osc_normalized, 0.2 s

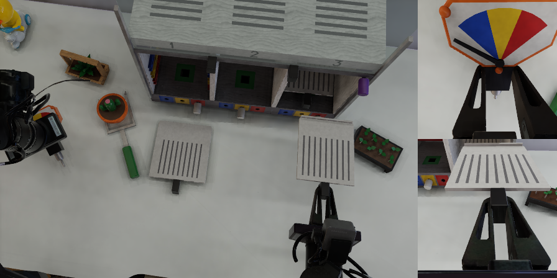R 268 -140 140, 98 4 -20, 4 -100 1, 14. L 296 388 67, 18 4 -98, 58 -81 8, 26. Camera 147 42 855, 25 4 -97, 16 -99 0

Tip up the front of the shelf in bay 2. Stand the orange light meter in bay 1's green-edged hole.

[0.003, -0.020, 0.002, 0.007, 0.008, 0.017, 1.00, 0.035, -0.287, 0.068, 0.138, -0.330, -0.130, 0.99]
